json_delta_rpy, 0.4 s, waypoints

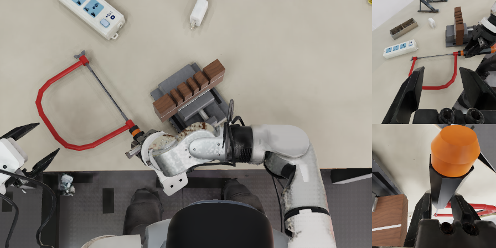R 215 133 48, 29 42 -86, -61 77 17, 25. L 180 274 192, 67 -55 -50, -72 -66 -22, 49. Camera 59 37 934, 21 1 -98, 6 -100 0

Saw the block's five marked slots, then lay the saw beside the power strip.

{"right": {"position": {"x": 18.2, "y": 2.3, "z": -10.7}, "rotation": {"roll": -7.7, "pitch": -9.3, "yaw": -3.3}, "grip": 0.00}, "left": {"position": {"x": -0.3, "y": 0.7, "z": 0.2}, "rotation": {"roll": -0.3, "pitch": 0.1, "yaw": 0.4}, "grip": 0.61}}
